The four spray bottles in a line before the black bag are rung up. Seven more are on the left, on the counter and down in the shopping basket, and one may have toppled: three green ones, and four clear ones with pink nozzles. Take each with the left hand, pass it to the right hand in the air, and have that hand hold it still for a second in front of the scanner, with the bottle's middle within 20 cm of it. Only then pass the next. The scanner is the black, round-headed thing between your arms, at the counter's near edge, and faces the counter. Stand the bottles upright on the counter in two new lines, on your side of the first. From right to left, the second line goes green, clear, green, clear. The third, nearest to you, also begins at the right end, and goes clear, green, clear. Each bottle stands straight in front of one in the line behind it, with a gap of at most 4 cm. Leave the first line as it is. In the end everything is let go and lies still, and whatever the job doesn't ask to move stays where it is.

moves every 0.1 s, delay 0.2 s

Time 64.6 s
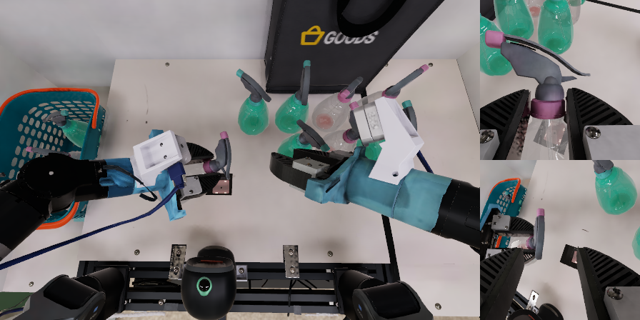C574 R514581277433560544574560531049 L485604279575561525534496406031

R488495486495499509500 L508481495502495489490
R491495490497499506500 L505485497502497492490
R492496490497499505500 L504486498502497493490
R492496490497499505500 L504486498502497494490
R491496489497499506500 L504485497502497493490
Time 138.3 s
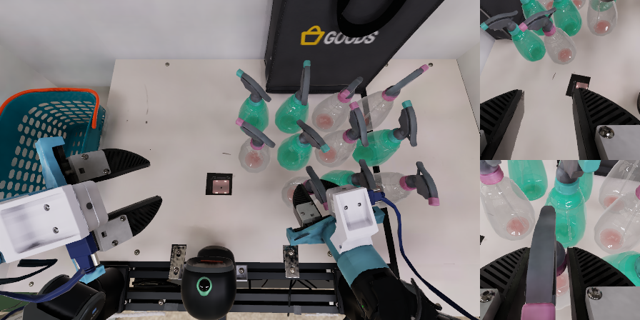C574 R533609270483563575597499523031 L465577266558570541526532409044

R497500499
R497500499
R498500499
hold
hold
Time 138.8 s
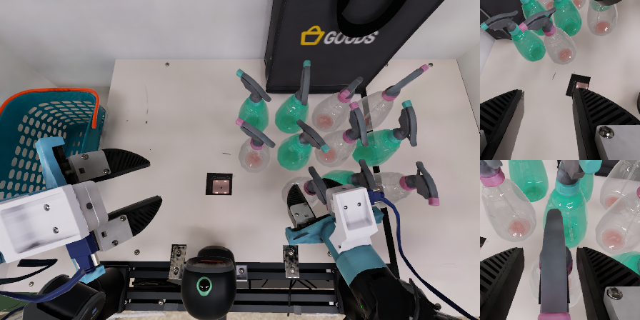C574 R533609270482563576597500523049 L465577266558570541526532409044

hold
R500488500
R500477500
R499463500
R502456500
R504458499
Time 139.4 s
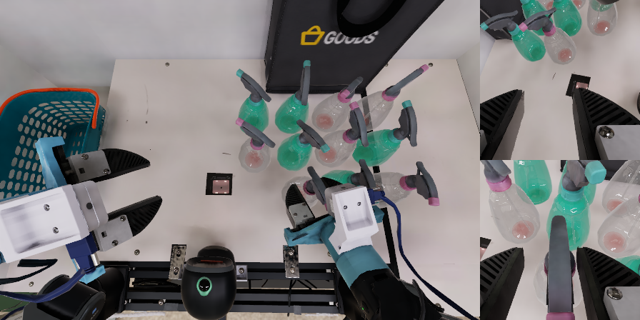C574 R531606271481563575597500524049 L465577266558570541526532409044

R505462498
R505477498
R505488498
R504496498
R504497498
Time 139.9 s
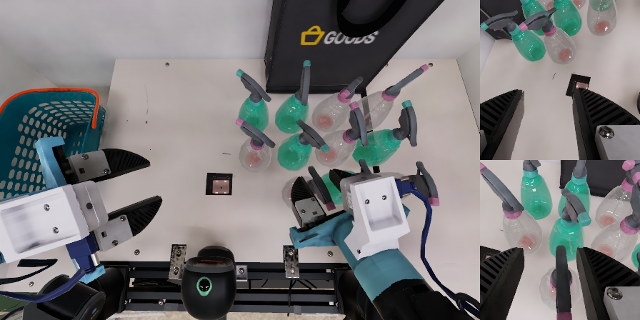C574 R531592271482563576597499524049 L465577266558570541526532409044

R503497498
R503496498
R502497498
R502498499
hold
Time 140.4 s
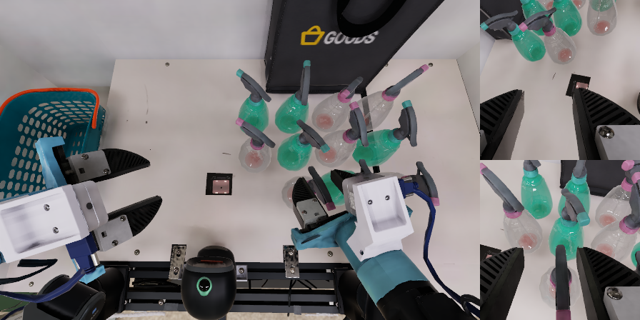C574 R531591271482563575597499524049 L465577266558570541526532409044

hold
hold
hold
hold
hold
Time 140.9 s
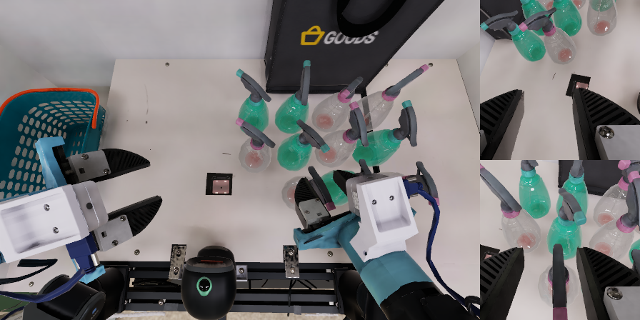C574 R532591270483564575597499523049 L465577266558570541526532409044

hold
hold
hold
hold
hold
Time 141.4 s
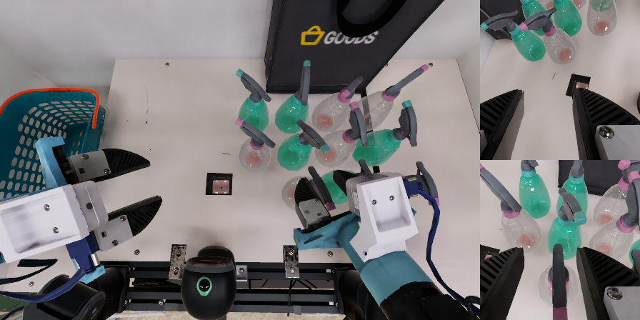C574 R532591270483564575597499523049 L465577266558570541526532409044

hold
hold
hold
hold
hold
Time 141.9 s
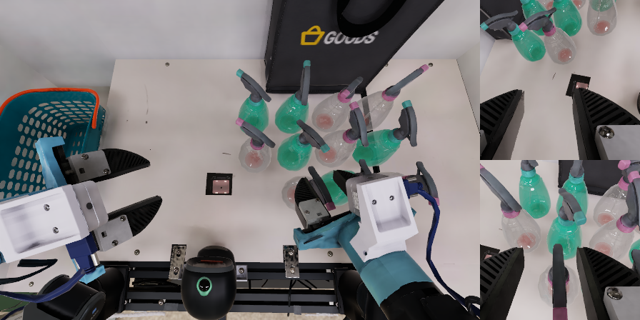C574 R532591270483564575597499523049 L465577266558570541526532409044

done
